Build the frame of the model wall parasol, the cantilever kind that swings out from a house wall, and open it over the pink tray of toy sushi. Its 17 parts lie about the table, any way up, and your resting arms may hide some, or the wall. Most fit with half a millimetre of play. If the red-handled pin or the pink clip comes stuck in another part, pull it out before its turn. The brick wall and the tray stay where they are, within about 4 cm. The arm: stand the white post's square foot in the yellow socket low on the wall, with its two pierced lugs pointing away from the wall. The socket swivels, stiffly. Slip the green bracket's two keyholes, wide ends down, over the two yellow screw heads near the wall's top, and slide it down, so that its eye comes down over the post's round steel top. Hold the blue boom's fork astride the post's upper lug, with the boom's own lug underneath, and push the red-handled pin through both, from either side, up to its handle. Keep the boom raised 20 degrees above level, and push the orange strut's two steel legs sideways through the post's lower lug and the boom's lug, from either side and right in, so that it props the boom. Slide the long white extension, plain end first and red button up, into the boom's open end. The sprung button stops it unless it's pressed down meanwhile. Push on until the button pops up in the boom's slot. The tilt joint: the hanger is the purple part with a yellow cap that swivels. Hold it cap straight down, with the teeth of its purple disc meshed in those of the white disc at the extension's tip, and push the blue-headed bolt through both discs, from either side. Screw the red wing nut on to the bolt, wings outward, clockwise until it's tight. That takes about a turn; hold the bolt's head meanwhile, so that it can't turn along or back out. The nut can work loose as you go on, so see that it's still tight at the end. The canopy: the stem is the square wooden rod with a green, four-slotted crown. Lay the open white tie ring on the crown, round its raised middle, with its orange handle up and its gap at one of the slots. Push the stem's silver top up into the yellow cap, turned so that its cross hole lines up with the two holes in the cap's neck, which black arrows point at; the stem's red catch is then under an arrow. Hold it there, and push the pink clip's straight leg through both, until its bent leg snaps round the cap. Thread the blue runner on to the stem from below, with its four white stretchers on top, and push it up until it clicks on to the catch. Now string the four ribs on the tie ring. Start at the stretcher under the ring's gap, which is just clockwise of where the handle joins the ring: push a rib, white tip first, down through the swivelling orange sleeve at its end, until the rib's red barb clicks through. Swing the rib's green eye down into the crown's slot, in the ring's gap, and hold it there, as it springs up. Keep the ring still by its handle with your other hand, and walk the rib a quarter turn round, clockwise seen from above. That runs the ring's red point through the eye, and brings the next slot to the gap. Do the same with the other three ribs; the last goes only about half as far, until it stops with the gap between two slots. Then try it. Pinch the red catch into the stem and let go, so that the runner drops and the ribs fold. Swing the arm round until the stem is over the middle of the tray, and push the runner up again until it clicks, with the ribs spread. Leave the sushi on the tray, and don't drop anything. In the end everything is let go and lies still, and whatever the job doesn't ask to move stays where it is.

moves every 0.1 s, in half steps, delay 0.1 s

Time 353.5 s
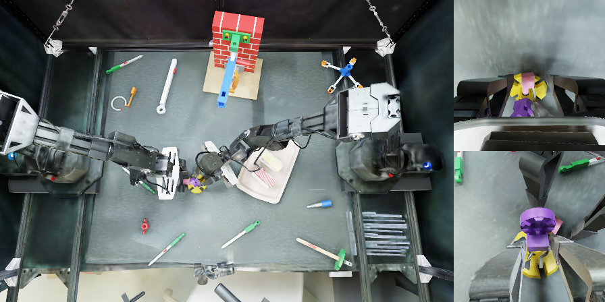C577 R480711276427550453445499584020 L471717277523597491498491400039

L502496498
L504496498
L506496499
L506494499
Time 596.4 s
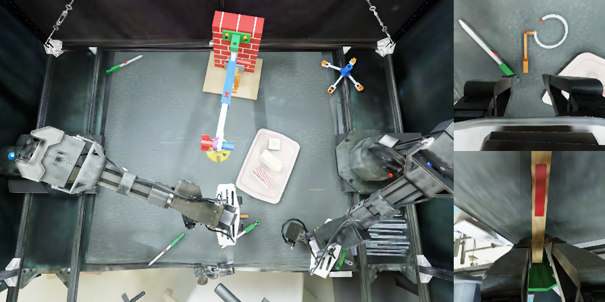C577 R583715222539589475544506589009 L513704251525597501501500400031

R504500502 L500496496
R504502502 L500496496
L500496496
R504502502 L501496494
R504502502 L498498496
hold
R506502503 L502496498
R504502504
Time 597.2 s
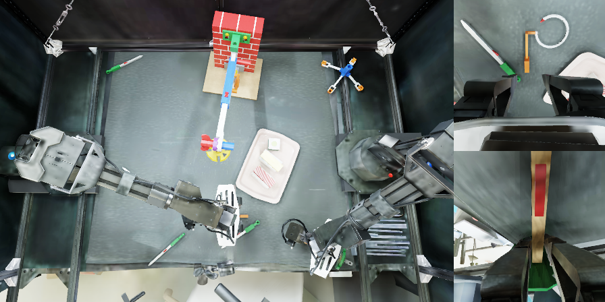C577 R583715222539589475544506589009 L512703251525597500501500400031

R504502504
R504502502
R504500502
R504502502
R504502504
R504502504
R504502502
R504502502
R504502504
R504502502
R504502502
hold
R504502502
hold
R504502502
L484500480
R504502502 L466502458
R504502502 L448502440498496498500
L439504435498492496500
L454504457498494496500
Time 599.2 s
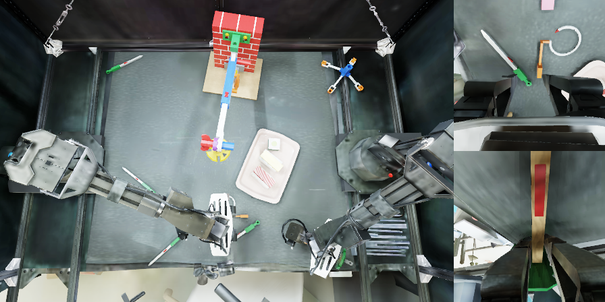C577 R583715222539588475544506589009 L507703244527596500503499400031

L483504488495486489500
L509502513492476481500
L521498526487470474500
L525500533485470474500
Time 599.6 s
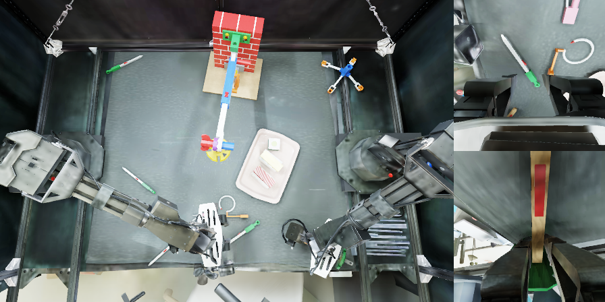C577 R583715222539588475544506589009 L505701239538593498514492401031

L529494533483472474500
L530496541480470476500
R502476502 L530494541476472475500
R502452502 L528490539474474475500
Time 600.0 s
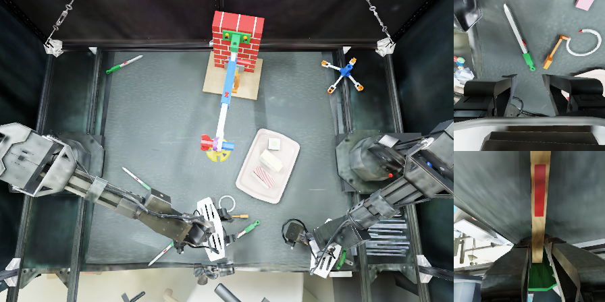C577 R584715223540588476544505590009 L511699243553584494528476407031

R492430503497492506491 L524490539472476477500
R480418502495486512491 L522488537470478479500
R465432504496474518491 L516488534468480480500
R457450509496468522491 L513488534466480480500
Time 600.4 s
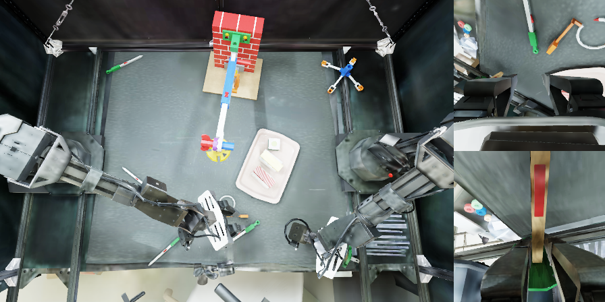C577 R583705225540589480535505593009 L515695247566574487535455418031

R450462513495462524491 L507490529464482482500
R448464515495460524491 L504486523463486484500
R444466516497460524491 L496488522463490488500
R442468516497462524491 L492490519461492490500
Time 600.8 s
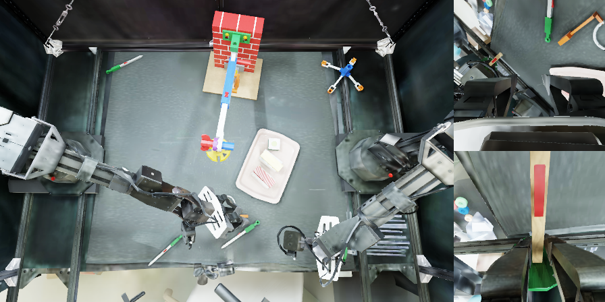C577 R577702229535593489509508599009 L516690250575562477535433434031

R440466518497462524491 L488490519457492491500
R438464519499462524491 L486490519454490493500
R436462519499460524491 L480490516454492497500
R435462521501462524491 L476492516454494499500
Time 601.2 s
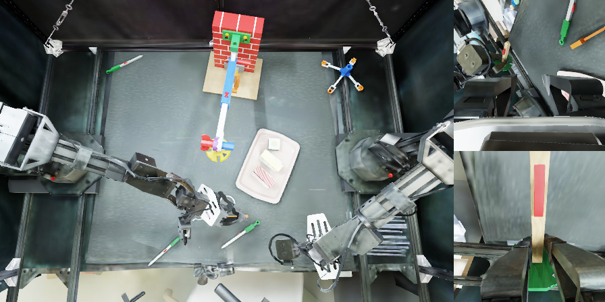C577 R570699233527596499483506598009 L514686251579550465533417455031

R435460523503462525491 L472492513454498501500
R433458525506462523491 L470496515453500505500
R433456523506464521491 L468498515457500507500
R440460520504470519491 L470498513463500508500
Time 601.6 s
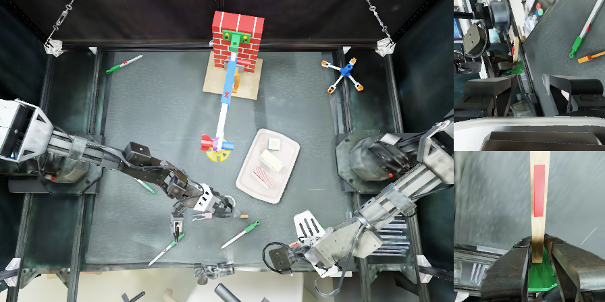C577 R561695239517598509458499591009 L510682252579539452533408479031

R448464517502476516491 L475504509471502507500
R454468513502480514491 L479508512475500507500
R461468510503486512491 L481510512479500508500
R465472506501490512491 L485512512483500508500
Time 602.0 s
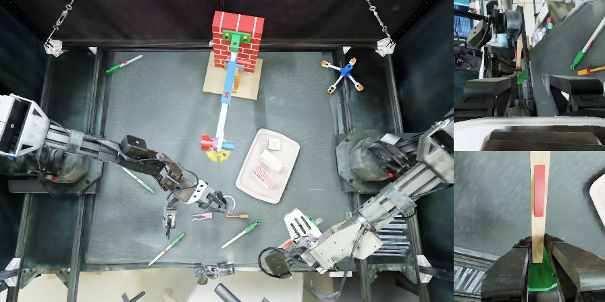C577 R555692242511598515445493583009 L506680252577533445534406492031

R467474505499490510491 L487512513485498508500
R470474503499492510491 L487514511487498509500
R471474505499492510491 L487512511487498509500
R470474503499492510491 L487514513487498509500
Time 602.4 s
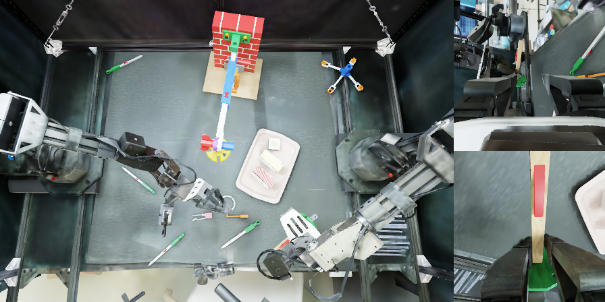C577 R553691243507598517440490579009 L504679252576530442536407498031

R474476501499496510491 L491514513489498509500
R478478498497500508491 L493516511491498507500
R482482496495500508491 L495518512495498506500
R482484496495500508491 L495518510495498506500
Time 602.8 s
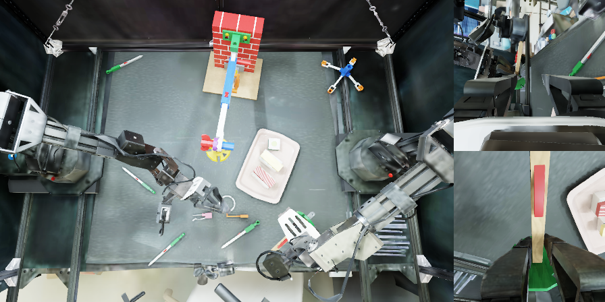C577 R551690244506598519438489578009 L504678252575529441536407501031

R484482496495502508491 L497518510495496506500
R484482496495502506491 L497520512497496508500
R484484496495502506491 L497520510497496508500
R484484496495502506491 L497520510497498506500
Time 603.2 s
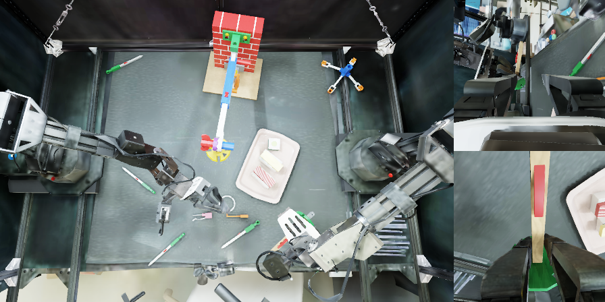C577 R551690244506598519438489577009 L504679253575529441537407501031

R485484494495502506491 L497518510495496506500
R485482494495502508491 L497518510495496506500
R487484495495502508491 L497520510497498506500
R487484495495502506491 L497520510497498506500
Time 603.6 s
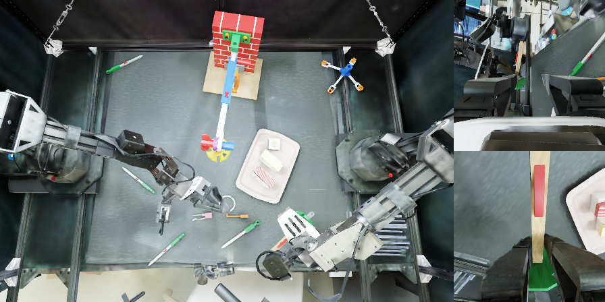C577 R551690244506598519438489577009 L504678253575529441537407501031

R487482495495502506491 L499518510497496506500
R487482493495502506491 L497520510497496508500
R487482495495502506491 L499520510497496506500
R487484495495502506491 L497518508497498506500
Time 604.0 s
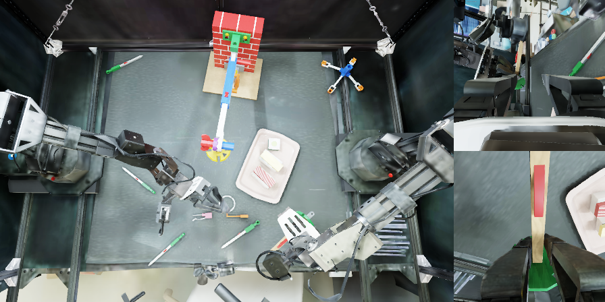C577 R551690244506598519438489577009 L504678253575529441537407501031

R487484495495502506491 L497520508497498506500
R487484493495502506491 L497520508497498506500
R485484494495502508491 L497518508495498506500
R485484494495502506491 L497520508497498508500
R487484495495502506491 L499518510497496506500
R487484495495502506491 L499520510497496508500
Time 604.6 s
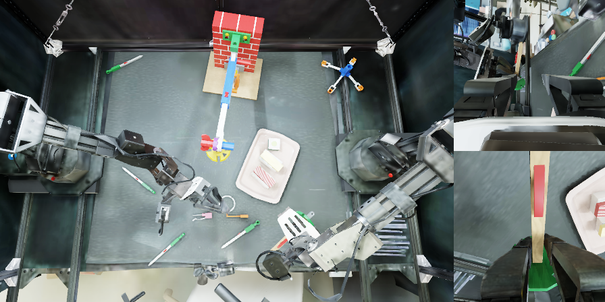C577 R551690244506598519438489577009 L503679253575529441537407501031

R487484493495502506491 L499516510495496506500
R485484494495502506491 L497518510497498506500
R487484495495502508491 L499516510495496506500
R485484492495502508491 L499518510495496506500
R465470506503488510491 L485512512481498510500
R444456520508474515491 L472508517466502516500
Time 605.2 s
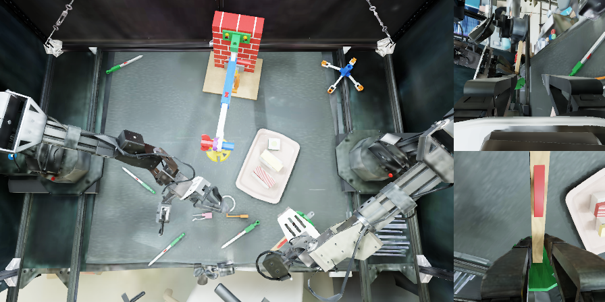C577 R550689245504598520436488576009 L503678252575528440538407503031

R431444529512466517491 L464504520460504520500
R426442534516466518491 L461504522460504520500
R428440537520468518491 L464502520464504518500
R428436539522468516491 L466506518468504519500
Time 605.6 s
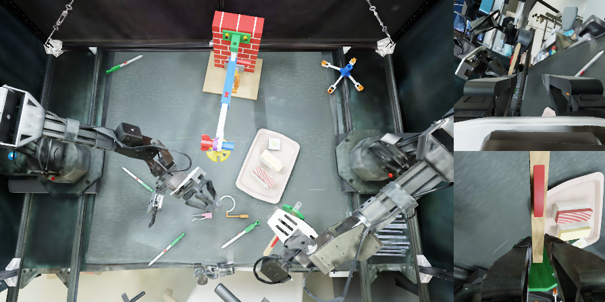C577 R540682251492595529421476557009 L497676255570520432546414522031

R429434541525468515491 L468506519470502521500
R427432541525470515491 L470506521470502521500
R447448529515482514491 L478510516478502516500
R449448529517484512491 L478510520478502516500
